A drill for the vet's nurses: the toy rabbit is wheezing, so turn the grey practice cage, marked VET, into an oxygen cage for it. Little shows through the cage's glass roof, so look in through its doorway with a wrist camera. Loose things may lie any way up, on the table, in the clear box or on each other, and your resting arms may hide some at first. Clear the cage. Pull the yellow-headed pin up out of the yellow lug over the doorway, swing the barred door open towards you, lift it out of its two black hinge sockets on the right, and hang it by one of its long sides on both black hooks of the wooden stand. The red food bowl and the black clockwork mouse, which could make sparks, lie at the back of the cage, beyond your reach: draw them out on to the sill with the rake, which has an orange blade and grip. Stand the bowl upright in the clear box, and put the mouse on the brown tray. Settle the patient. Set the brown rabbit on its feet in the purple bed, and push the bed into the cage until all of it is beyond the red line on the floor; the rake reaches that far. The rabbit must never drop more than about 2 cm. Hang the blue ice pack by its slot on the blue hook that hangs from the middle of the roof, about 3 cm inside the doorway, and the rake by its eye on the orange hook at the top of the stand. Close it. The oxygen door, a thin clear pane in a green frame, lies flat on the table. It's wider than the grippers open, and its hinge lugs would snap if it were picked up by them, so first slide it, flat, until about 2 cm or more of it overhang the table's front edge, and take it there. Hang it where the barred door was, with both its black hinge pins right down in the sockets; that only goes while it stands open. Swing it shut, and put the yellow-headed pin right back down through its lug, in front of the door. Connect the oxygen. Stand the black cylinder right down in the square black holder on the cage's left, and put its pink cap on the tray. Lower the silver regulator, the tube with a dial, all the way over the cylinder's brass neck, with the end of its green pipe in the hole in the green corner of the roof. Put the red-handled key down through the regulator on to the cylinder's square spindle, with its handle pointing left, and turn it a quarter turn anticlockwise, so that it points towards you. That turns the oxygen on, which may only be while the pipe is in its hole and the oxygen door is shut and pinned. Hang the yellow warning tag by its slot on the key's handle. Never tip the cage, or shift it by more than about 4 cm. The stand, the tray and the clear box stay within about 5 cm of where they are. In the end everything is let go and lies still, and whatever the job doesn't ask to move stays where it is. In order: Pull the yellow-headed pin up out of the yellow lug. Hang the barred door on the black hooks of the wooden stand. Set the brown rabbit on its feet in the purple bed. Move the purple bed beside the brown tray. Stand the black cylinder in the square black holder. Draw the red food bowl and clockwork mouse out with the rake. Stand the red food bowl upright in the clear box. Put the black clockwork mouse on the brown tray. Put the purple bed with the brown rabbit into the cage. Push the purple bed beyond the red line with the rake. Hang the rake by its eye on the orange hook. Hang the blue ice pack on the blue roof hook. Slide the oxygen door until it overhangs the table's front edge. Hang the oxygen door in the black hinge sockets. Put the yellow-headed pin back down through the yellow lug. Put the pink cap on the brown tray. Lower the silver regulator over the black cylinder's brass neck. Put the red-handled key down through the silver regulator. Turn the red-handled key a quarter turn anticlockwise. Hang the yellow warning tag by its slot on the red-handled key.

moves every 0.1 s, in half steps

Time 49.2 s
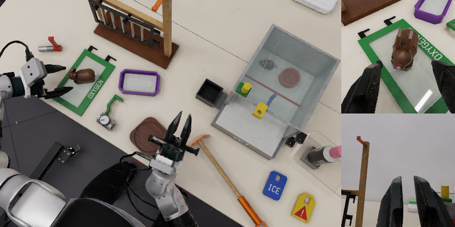C576 R510660289530440574591494459015e516691213 L433701323579550535541500409057e406664263

hold
hold
hold
hold
hold
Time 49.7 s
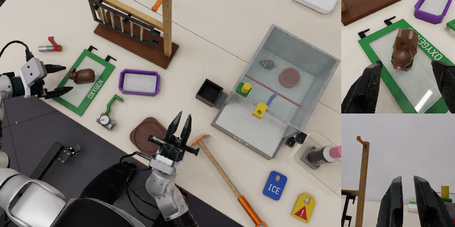C576 R510660289530440574591494459015e516691213 L433701323579550535541500409057e406664263

hold
hold
hold
hold
hold
